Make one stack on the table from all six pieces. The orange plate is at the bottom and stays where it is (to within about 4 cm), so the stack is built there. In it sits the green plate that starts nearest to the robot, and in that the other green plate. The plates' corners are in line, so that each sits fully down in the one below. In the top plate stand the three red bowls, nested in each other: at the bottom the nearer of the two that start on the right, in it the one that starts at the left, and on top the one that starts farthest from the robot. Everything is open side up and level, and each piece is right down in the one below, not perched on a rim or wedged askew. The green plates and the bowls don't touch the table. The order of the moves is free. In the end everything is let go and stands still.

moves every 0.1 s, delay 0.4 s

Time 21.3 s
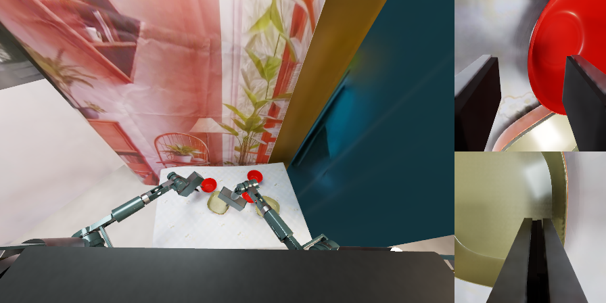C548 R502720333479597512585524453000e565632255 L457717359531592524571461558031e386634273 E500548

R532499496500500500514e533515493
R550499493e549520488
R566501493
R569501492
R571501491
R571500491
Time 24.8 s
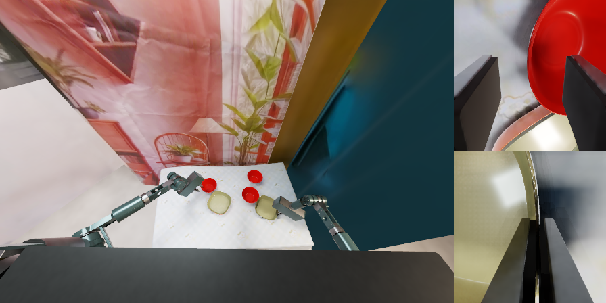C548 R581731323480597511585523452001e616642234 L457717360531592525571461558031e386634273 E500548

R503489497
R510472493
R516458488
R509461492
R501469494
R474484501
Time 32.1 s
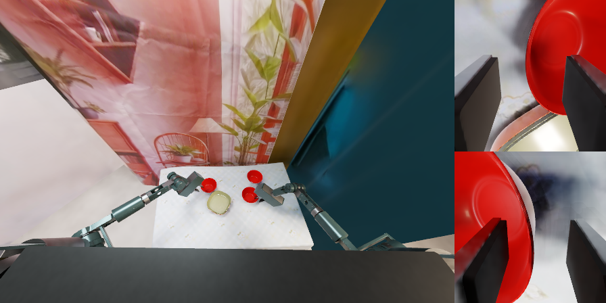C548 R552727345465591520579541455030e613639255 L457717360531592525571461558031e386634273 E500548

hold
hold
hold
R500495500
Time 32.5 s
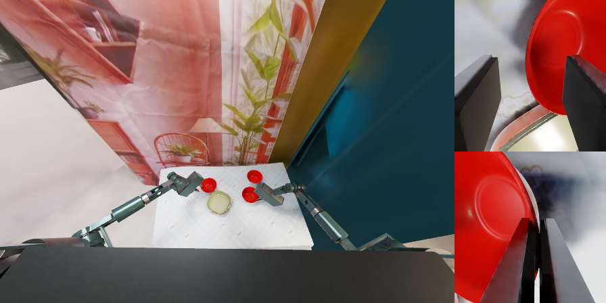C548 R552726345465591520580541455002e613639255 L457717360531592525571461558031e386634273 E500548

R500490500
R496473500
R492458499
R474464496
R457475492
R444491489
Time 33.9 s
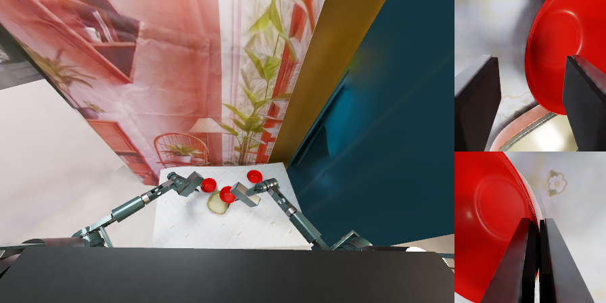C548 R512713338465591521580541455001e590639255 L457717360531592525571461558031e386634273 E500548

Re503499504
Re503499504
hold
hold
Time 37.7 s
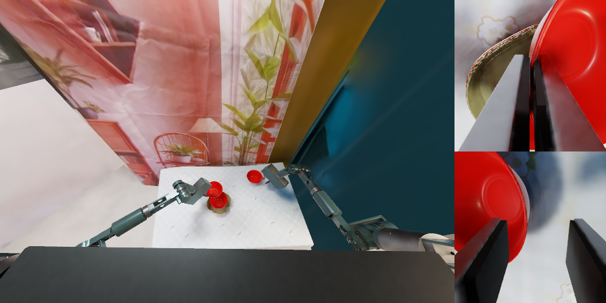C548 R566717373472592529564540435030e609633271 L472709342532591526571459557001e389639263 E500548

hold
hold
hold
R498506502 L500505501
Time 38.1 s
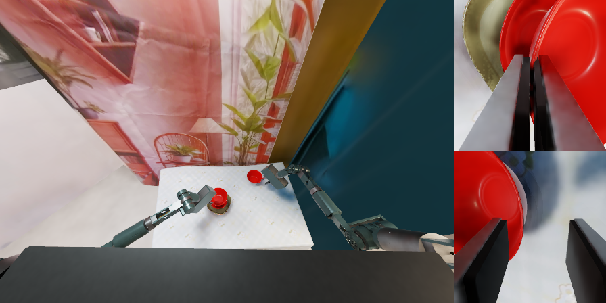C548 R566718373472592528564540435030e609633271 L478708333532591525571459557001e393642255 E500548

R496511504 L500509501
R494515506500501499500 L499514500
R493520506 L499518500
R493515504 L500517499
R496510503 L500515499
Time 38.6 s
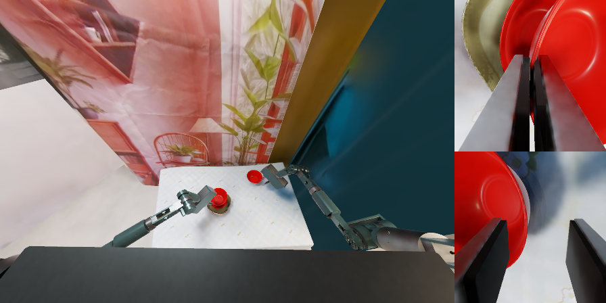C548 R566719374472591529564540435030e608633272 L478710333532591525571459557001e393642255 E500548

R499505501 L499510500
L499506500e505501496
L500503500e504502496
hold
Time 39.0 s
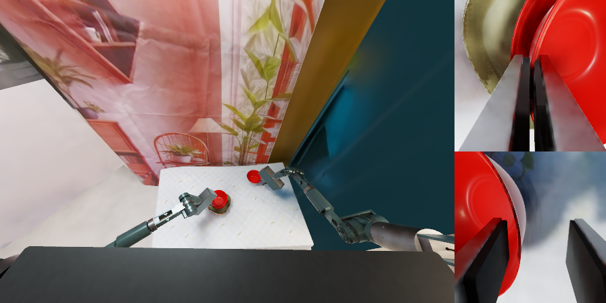C548 R563726376473592529564540435030e603631276 L479716333532591525571459557001e394642255 E500548

hold
hold
R497500503500500500470 L499496499500500500530
R494500506500500500470 L497492498500500500530
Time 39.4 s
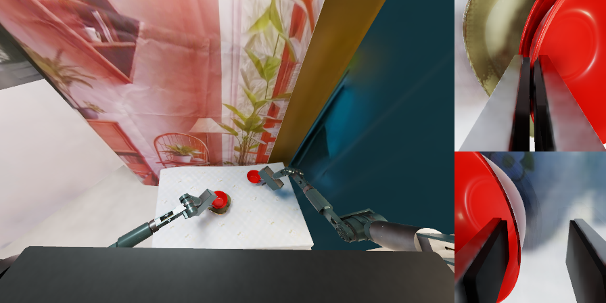C548 R563727376473592529564540434030e603630277 L478719333532591525571459557001e395642254 E500548

R495499504500500501492 L490478493500500500512
L483466489
L469462486
L455464483
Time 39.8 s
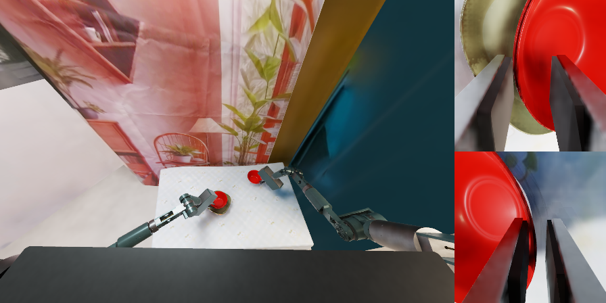C548 R562727377473592529564540434006e602630278 L479717333532591525571459557024e394642253 E500548

L453477485
L456488488e467492477
R500494500 L472495493e481495483
R500487500 L485499496
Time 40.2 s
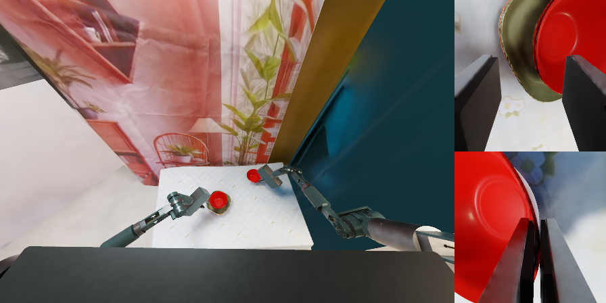C548 R561726379472591530564541435002e601629279 L471705328533591525571459557031e386642250 E500548

R492480494 L494500498
R484476488 L498500499
R468480478
R456485469
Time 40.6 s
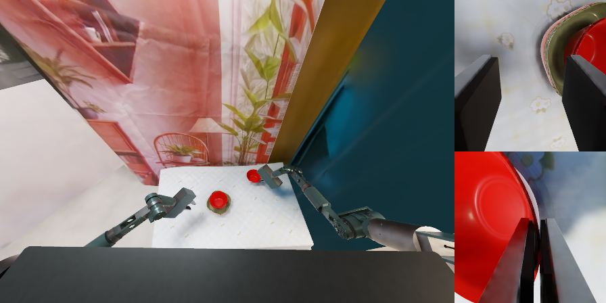C548 R561724378472591529564541435002e602630278 L453698324532591525571459557031e372638242 E500548

R451487463
R448486462
R448486462
R448485462e472507475
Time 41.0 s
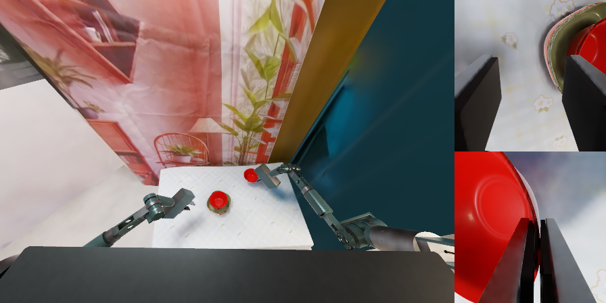C548 R552715372473591530564541434002e602633271 L452698323532591525571459557031e371638241 E500548

R447484462e469504476
R446485462
R448486462 Le495498503
R448485463 Le494498504
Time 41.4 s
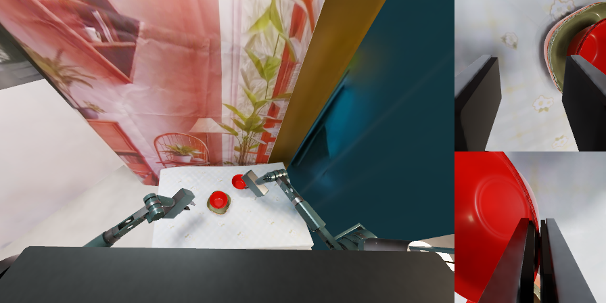C548 R530710356473591530564540435002e594637261 L452698323532591525571459557031e371638241 E500548

R460496471
R472508479
R486514489e501499506
R495515496e508499512
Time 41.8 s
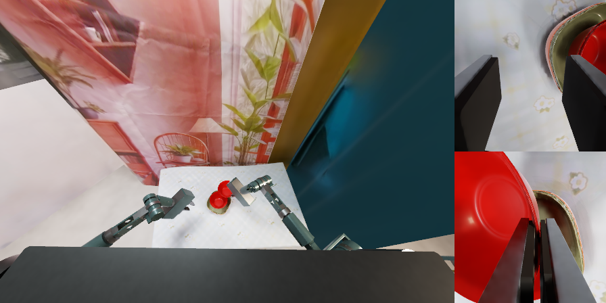C548 R508704340473591530564540434002e582638252 L451698323532592525571460557031e371638242 E500548

R501508501
R501502501
hold
hold
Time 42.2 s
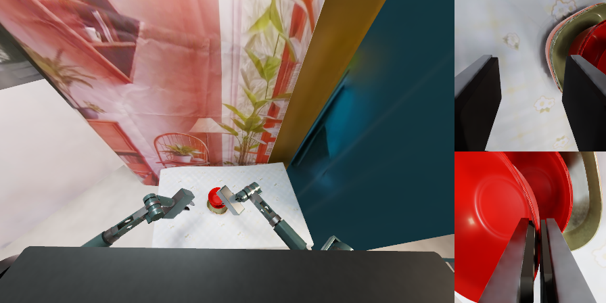C548 R497707332471591529564541434002e578638250 L451698323532592525571460557031e370637242 E500548

hold
hold
R499504500
R499508500500500499499
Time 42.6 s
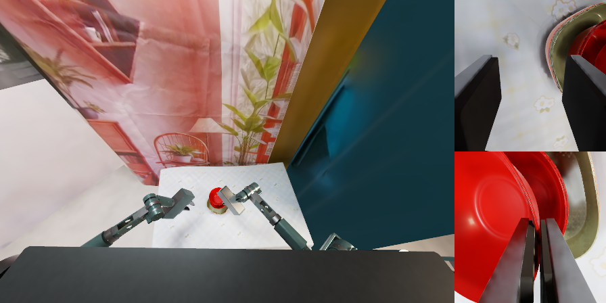C548 R497708332472592529564540434002e579638251 L451698323532592525571460557031e370637242 E500548

R500514500
R499519501e503498509
R500517500e504498510
R501514501
R501510500
R500506500
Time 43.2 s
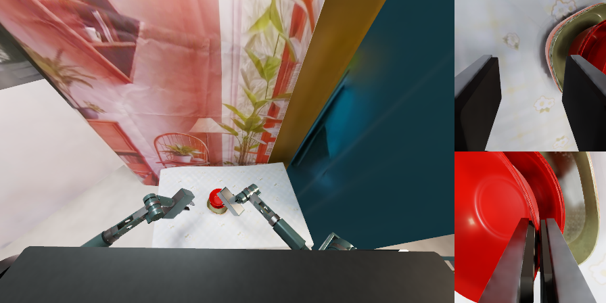C548 R497712332473592529564540434002e578638252 L451698323532592525571460557031e370637242 E500548

R500503500
Re503499506
Re503499505
hold
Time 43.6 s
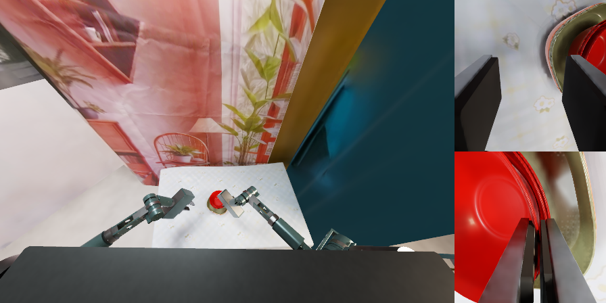C548 R497718332473592529564540434002e579637254 L451698323532592525571460557031e370637242 E500548

hold
hold
R501495498500500500529
R503489496500500500529
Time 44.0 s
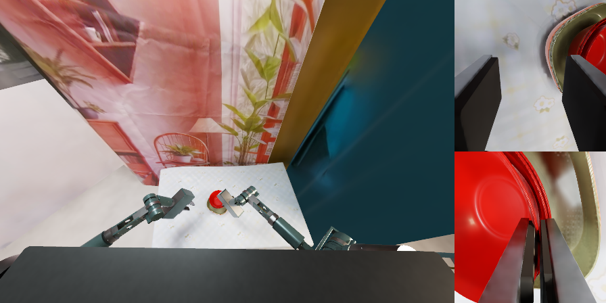C548 R497718332472592529564540434002e580637255 L451698323532592525571460557031e370637242 E500548

R510469490500500500512
R516450485
R513457488
R509470491
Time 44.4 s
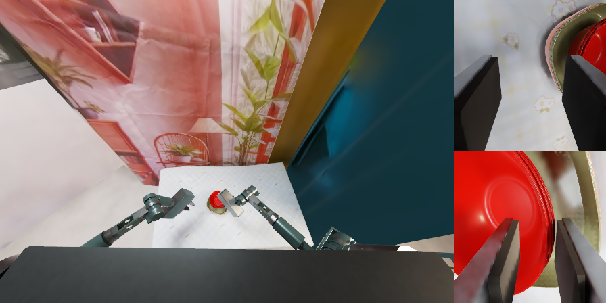C548 R497716333472591529564540435024e581637255 L451698323532592525571460557031e370637242 E500548

R504485496
R501497499
hold
hold
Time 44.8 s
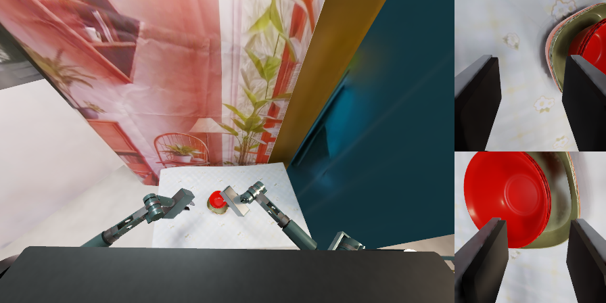C548 R502699328472591530564540435031e587639251 L451698323532591525571460557031e370637242 E500548

hold
hold
hold
hold
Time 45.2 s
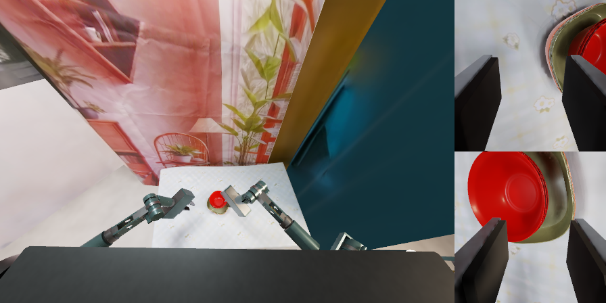C548 R503697327472591530564540435031e588640250 L451698323532591525571460557031e370637242 E500548

hold
hold
hold
hold
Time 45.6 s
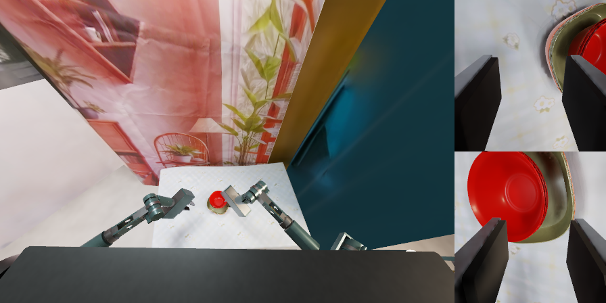C548 R503697327472591530564540435031e588640250 L451698323532591525571460557031e370637242 E500548

hold
hold
hold
hold
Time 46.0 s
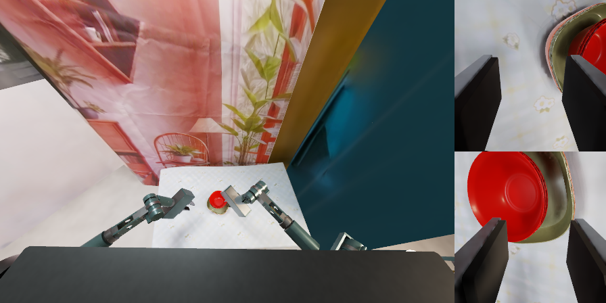C548 R503697327473591530564540435031e588640250 L451698323532591525571460557031e370637242 E500548

done
